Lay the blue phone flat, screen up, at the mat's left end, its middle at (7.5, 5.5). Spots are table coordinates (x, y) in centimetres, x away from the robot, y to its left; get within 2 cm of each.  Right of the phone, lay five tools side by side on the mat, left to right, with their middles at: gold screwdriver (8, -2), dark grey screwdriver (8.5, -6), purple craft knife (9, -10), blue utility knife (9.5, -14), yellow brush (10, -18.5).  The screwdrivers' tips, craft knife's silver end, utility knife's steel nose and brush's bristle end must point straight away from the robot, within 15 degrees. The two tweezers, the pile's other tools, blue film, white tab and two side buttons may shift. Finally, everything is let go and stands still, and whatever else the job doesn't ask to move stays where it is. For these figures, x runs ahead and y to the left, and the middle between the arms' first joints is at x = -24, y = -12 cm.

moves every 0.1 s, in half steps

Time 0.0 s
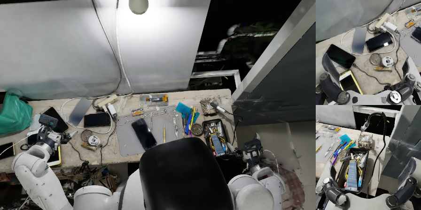C571 R586795314468528590594499534126e581753186 L389787325525557578595500469126e417773215

L514508503494496487460
L528514505488492475460
L536522505485492471470e475482483
L536522505485492471489e473480483
L546534505479490484500
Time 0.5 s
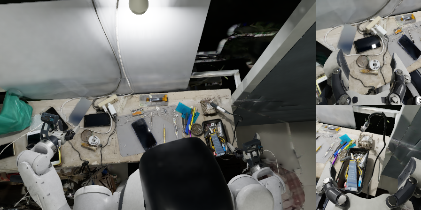C571 R586795314468528590594499534126e581753186 L395789326532557576595479476085e414771213

L560538507475490493500
L567528513478492496500
L566528515480492498500e487496504
L568530515478492498500e478492506
L566532508478494498500
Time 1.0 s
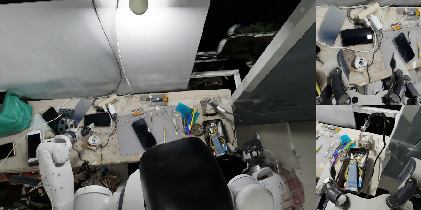C571 R586795314468528590594499534126e581753186 L410799328526573564596471494084e413771215

L565530510478492498500
L568530515478492498500e479500533
L568528515480494496500e469494533
L563530512478494498500
L565534512476492497500
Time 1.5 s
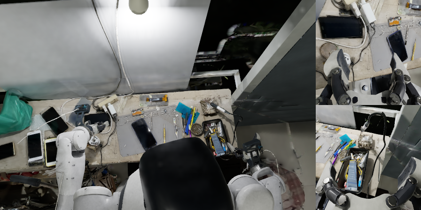C571 R586795314468528590594499534126e581753186 L425807331522584550595470509084e410772224

L564530514478492498500e480498553
L565532512478492498500e475494558
L563534512478492500500
L561532512478492498500
L564532514478492496500e495498568
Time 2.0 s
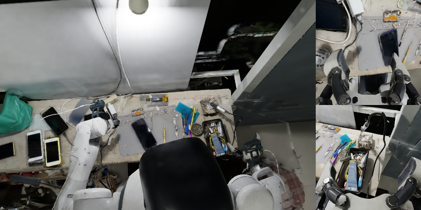C571 R586795314468528590594499534126e581753186 L440816334521592534592470524084e409773239

L564534514476490497500e492492576
L555532512478492500500
L559532513478492500500
L561534514478490498500
L559530513480492498500e514492566
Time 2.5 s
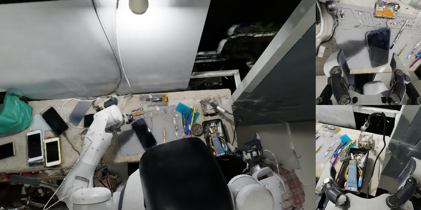C571 R586795314468528590594499534126e581753186 L455824336520597517589475538084e412773254

L535518507488496500500e495484546
L521514508489498502500
L523516506488494500500
L529514508490494498500
L524512505492496498500e503490529
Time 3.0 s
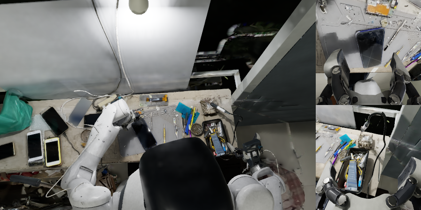C571 R586795314468528590594499534126e581753186 L462827338520598509587478544084e415771263

L518510503492498500500e495486528
L507508505
L509506504496498501500
L512506502
L511506504496498499500e499490516
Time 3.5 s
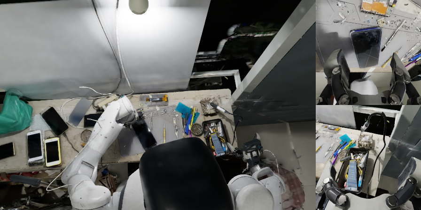C571 R586795314468528590594499534126e581753186 L466829338521598504586480547084e415769268

L512506502496498499500e501492516
L503506505
L504504501
hold
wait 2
L500522500498502512500
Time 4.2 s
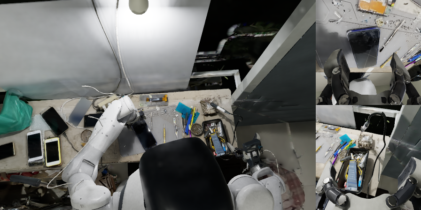C571 R586795314468528590594499534126e581753186 L466831339518598503586482548084e416769269

L500542500498504522500
L507534495497504514500
L505528495498504512500
L498528500499504516500
L505528497497504514500
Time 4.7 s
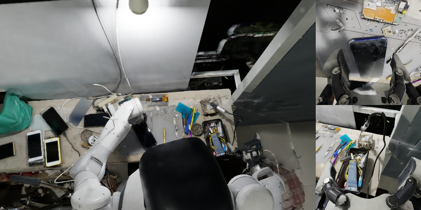C571 R586795314468528590594499534126e581753186 L466839339505600502589495545084e423771272

L503522496498504512500
L500512498498502508500
L502510498
L502510500
L500514500
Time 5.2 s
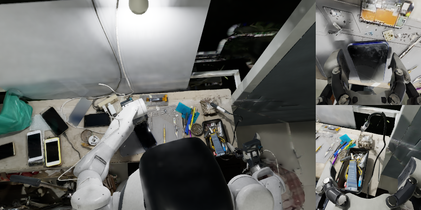C571 R586795314468528590594499534126e581753186 L467842339499600501590500543084e426771273

L501514496
L501514496
L501514496
L501510496498500498481
L501506496498500498481
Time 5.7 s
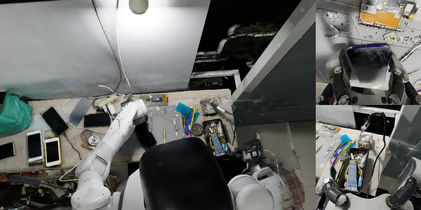C571 R586795314468528590594499534126e581753186 L467844339500600501590500544078e427772272

L499502496500500500487
L501500496500500500488
L501500496500500500488
hold
hold
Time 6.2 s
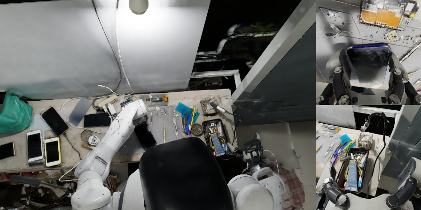C571 R586795314468528590594499534126e581753186 L467844339500600501590500544077e426772272

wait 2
L489500494500516500490
L476498487500532500490
L465498483498532500490
L467500483498526500490
L470502486500520500491
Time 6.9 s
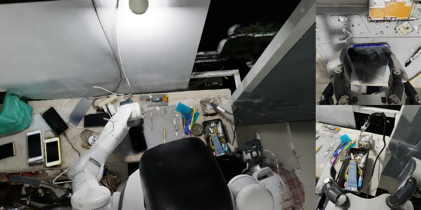C571 R586795314468528590594499534126e581753186 L460844336500600501598499522075e420771270

L478502488500514500491e465486499
L482502488500512502490e467482504
L480502490499514504490
L483502495500512502490
L483504495500510500490
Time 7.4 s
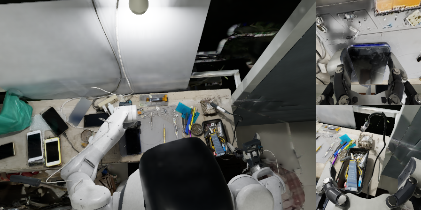C571 R586795314468528590594499534126e581753186 L457844334500600501599500511074e414768270

L485504495500510500490e474482507
L485504493500510500490e472478509
L483504493499510504490
L487504493499506504515
L493504497500502502515
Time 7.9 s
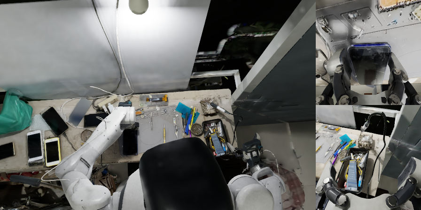C571 R586795314468528590594499534126e581753186 L454844333500600501600500504081e410765270

L494502497498500500512
hold
hold
hold
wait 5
R482504511500486492460 L500486500506502501500
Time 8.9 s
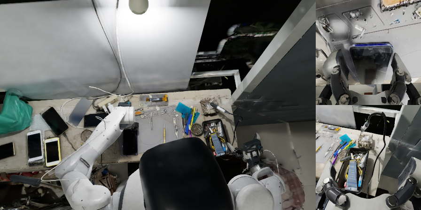C571 R586795314468528590594499534126e581753186 L454844333500600501600500504088e410765270

R466508520499472485460 L500472500510502500500
R459508525497468481460 L496448497515504499500
R459510521498468479460 L489434496518506499500e446466484
R473504513500480490460 L492454498512504500500e458468496
R478504510500484492460e545494521 L485456495512506502538
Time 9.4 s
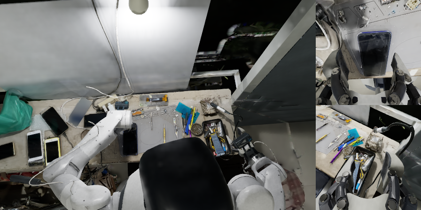C571 R577797319452535581583487555053e593756192 L452834332500599510600499502088e401760267

R474510507498480487468e554490525 L478444488514506501538
R470512507498478487481 L472440485515504499526
R472512507498478487493 L467446479513504498507
R472512509499476485500 L458448476514504501500e445452457
R474510507499478485500e556486537 L458454476514504501500e447448455
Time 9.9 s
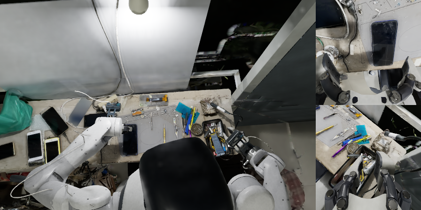C571 R570799321442543569568478570022e605755199 L442819327501597523600499498125e388750257

R475510505500480488500e558480538 L454460473514504501500
R471514501499476485500 L449464470512504500500
R475514501499478485500 L449466470512504500500
R477512504501478486500 L447472467510504500500
R475514503499478485500e548482548 L444476463508504500500
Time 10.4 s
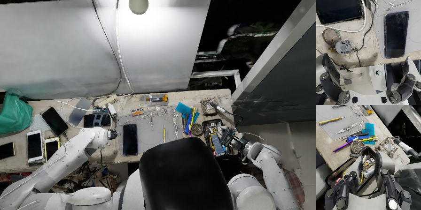C571 R563802322436550558550471581022e616752209 L430811320503595532600499495125e378736243

R477512504498480487500e549476550 L443478467508502502500
R472516499499474484500 L467488481
R470520496500470480500 L491496492
R470518498502468478500 L504500499
R470520498502468478500e546468580
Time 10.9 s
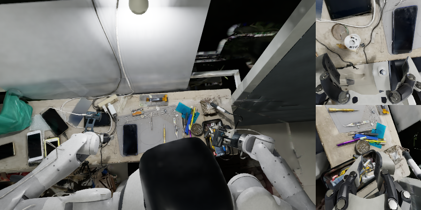C571 R557806322433560543527465590022e626749222 L424809316502594534600500494125e375725238

R470520498502468480500e544458588
R471522494500466478500
R471522494502468478500
R468520496504468478500
R466522496502468478500
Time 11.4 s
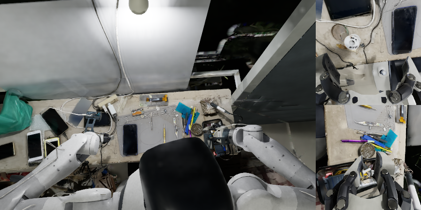C571 R549810321435571526493461592022e635737245 L424809316502594535600500494125e375725238

R466522496502468478500
R471528490503464474500
R468532484501464474500
R459526490502468478500
R456522496504466478500
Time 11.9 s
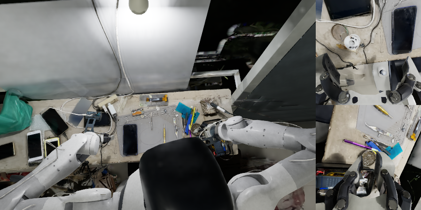C571 R539816320445583511461463584022e627710285 L424809316502594535600500494125e375725238

R456520496506466481500
R456520498506468481500
R456520498504468480500
R453520499506466481500
R453520501506466481500
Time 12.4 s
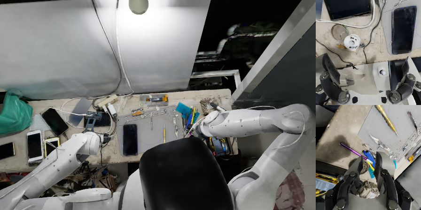C571 R528822319461592500430470564022e606706305 L424809316502594535600500494125e375725238

R453520501506466481500e399484558
R452520505508468481500e393482551
R452520505508468481500
R455520504508468481500
R452518505507466483500
